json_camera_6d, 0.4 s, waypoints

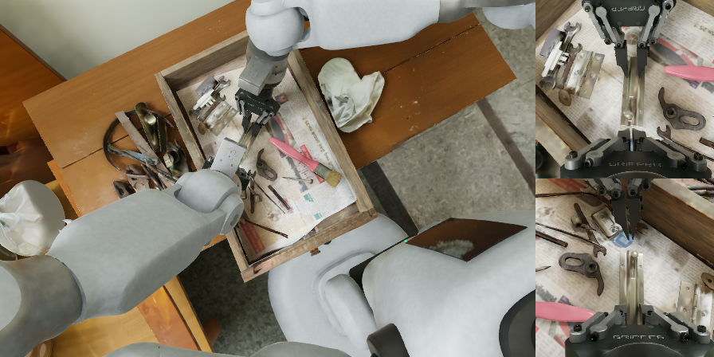R -41 -102 911, -19 52 83, -90 -44 7, 15. L -75 -31 874, 5 -23 97, 91 41 5, 4. Camera 906, 0 -17 -99
{"right": {"position": [-0.041, -0.102, 0.911], "rotation": [-0.399, 0.731, -0.554, -0.896, -0.439, 0.067], "gripper": 0.015}, "left": {"position": [-0.075, -0.031, 0.874], "rotation": [0.415, -0.880, -0.232, 0.908, 0.414, 0.054], "gripper": 0.004}}

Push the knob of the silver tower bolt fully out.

{"right": {"position": [-0.040, -0.103, 0.914], "rotation": [-0.403, 0.732, -0.549, -0.895, -0.440, 0.070], "gripper": 0.000}, "left": {"position": [-0.076, -0.031, 0.874], "rotation": [0.415, -0.880, -0.230, 0.909, 0.413, 0.057], "gripper": 0.004}}
